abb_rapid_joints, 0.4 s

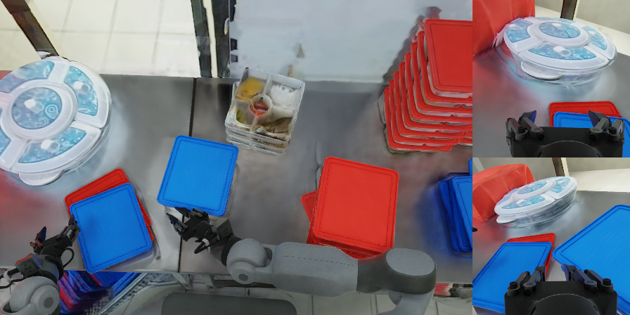R joints -1 55 -68 112 88 -6 31, 437 169 130, 48 73 -49, 71 -65 -27, 31. L joints -22 18 91 -127 -98 -10 -37, 382 480 142, 76 28 -58, 44 -88 17, 86. Camera 117 -35 1261, 41 3 -91, 7 -100 0
T_ROB_R: MoveAbsJ [-0.5,55.5,-67.7,112.5,87.6,-5.5,30.9], vmax, fine, tool0;
T_ROB_R: g_MoveTo 31.1;
T_ROB_L: MoveAbsJ [-21.6,18.1,91.2,-127.2,-98.2,-9.8,-37.2], vmax, fine, tool0;
T_ROB_L: g_MoveTo 85.5;

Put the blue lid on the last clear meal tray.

T_ROB_R: MoveAbsJ [-1.1,64.4,-71.8,103.0,84.5,-3.9,26.8], vmax, fine, tool0;
T_ROB_R: g_MoveTo 30.2;
T_ROB_L: g_MoveTo 86.2;
